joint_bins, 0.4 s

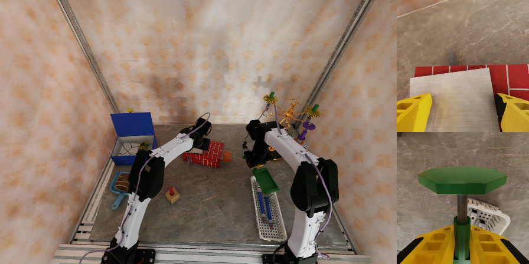R joints 14 113 99 -77 -1 -2, 358 -210 130, -2 0 -100, 29 -96 -1, 14. L joints -27 131 112 -37 -18 -10, 518 58 107, 61 0 -79, -20 -97 -15, 69. Camera -86 24 823, 69 3 -72, 4 -100 -1

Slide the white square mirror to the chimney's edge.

128 128 128 128 128 128 0 132 126 124 131 130 131 190
